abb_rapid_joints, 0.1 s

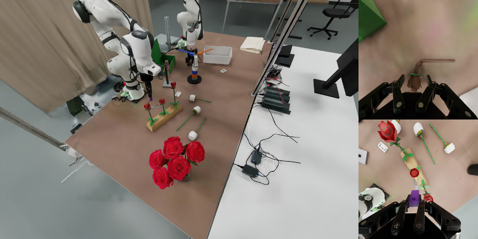R joints -11 -29 -9 -145 -10 114 -60, 351 -677 295, -5 -8 -100, 72 -69 1, 29. L joints -52 12 -6 -152 8 164 131, 223 169 23, -1 0 -100, 26 97 0, 70. Camera 871 -1132 882, -33 50 -80, 86 50 -5
T_ROB_R: MoveAbsJ [-11.0,-29.2,-8.8,-145.3,-9.8,114.3,-59.9], vmax, fine, tool0;
T_ROB_R: g_MoveTo 29.2;
T_ROB_L: MoveAbsJ [-51.7,11.9,-6.1,-151.6,8.0,163.6,131.1], vmax, fine, tool0;
T_ROB_L: g_MoveTo 69.9;

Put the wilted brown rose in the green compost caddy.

T_ROB_R: MoveAbsJ [-10.9,-29.4,-8.9,-145.4,-9.2,114.5,-60.0], vmax, fine, tool0;
T_ROB_R: g_MoveTo 0.0;
T_ROB_L: g_MoveTo 69.7;
